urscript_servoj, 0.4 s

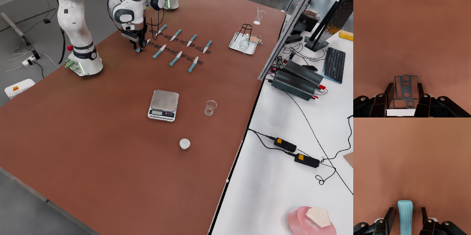R joints 41 10 27 -163 16 173 142, 122 -191 15, -9 7 -99, -100 -1 8, 46. L joints -47 43 -37 -112 42 143 68, 72 -75 12, 0 -3 -100, -1 100 -3, 42. Camera 866 -1163 848, -21 55 -81, 88 46 8
servoj([0.7161, 0.1668, 0.4783, -2.8515, 0.2769, 3.0245, 2.4731]) # right
rq_move(124) # right
servoj([-0.8275, 0.7428, -0.6471, -1.9607, 0.7412, 2.4961, 1.1953]) # left
rq_move(136) # left

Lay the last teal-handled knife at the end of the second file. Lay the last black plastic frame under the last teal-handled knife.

servoj([0.6921, 0.1474, 0.4998, -2.8583, 0.3015, 3.0147, 2.4363]) # right
rq_move(123) # right
rq_move(249) # left
